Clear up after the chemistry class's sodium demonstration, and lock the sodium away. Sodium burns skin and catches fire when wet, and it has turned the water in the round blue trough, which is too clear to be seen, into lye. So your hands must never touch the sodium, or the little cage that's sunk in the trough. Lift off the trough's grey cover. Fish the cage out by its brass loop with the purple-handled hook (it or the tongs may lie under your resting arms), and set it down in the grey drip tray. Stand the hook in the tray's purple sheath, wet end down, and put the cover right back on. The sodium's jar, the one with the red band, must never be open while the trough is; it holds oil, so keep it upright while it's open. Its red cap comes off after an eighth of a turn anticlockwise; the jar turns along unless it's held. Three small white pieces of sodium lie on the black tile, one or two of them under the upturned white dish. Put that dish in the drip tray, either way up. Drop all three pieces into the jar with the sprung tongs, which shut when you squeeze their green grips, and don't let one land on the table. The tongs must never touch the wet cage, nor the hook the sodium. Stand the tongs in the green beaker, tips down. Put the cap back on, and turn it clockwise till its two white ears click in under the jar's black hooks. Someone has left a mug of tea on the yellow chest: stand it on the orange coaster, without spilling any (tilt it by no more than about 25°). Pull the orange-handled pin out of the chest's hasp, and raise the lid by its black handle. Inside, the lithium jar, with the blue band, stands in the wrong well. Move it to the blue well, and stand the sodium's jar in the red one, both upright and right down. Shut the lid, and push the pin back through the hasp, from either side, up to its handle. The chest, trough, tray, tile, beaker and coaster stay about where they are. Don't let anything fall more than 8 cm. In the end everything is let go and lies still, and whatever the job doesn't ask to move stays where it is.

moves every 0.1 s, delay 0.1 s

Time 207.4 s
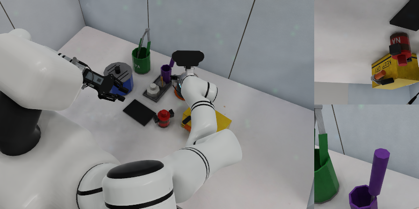C554 R522687421490566575599508506025e526619307 L476658376588541476526499597027e360618364

R500505496
R501505496
R500505496
R500505496
R500505496
R500505496
R500505496
R501504497
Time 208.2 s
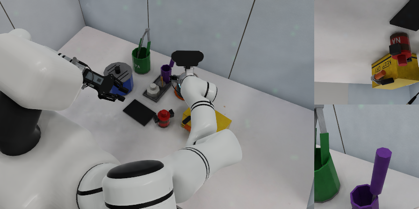C554 R521687421490566574599508506025e526620307 L476658376588541476526499597027e360618364

R501502498
hold
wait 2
R501487496
R501473492
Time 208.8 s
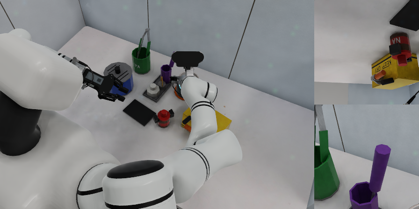C554 R521686420490567574599509506025e527620306 L476658376588541476526499597027e360618364

R503475485503504503500
R503484477505507507500
R502493471505509510500
R502495470507511513500
